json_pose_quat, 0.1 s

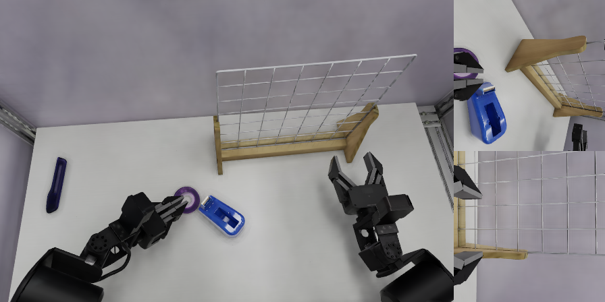R 380 -273 139, 100 0 -9, 0 -100 0, 70. L 332 125 90, 48 -68 -56, -82 -57 -2, 8. Camera 161 35 816, 37 -4 -93, -12 -99 0
{"right": {"position": [0.380, -0.273, 0.139], "rotation": [0.000, 0.737, -0.001, 0.676], "gripper": 0.070}, "left": {"position": [0.332, 0.125, 0.090], "rotation": [0.212, 0.779, -0.415, 0.421], "gripper": 0.008}}

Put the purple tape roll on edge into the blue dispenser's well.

{"left": {"position": [0.337, 0.123, 0.091], "rotation": [0.194, 0.763, -0.484, 0.381], "gripper": 0.021}}
